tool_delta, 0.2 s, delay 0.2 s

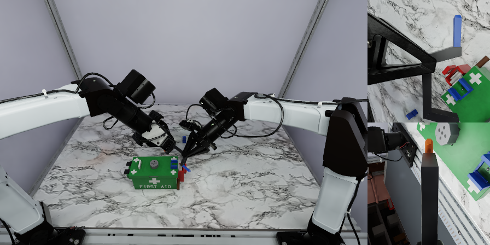R 13 449 373, -74 55 -39, 47 84 27, 10. L -48 407 390, 63 78 9, -59 54 -60, 33. Camera 643, 1 65 76, 100 -1 0

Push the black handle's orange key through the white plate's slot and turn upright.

R500500500500500500490 L502499509501501500501
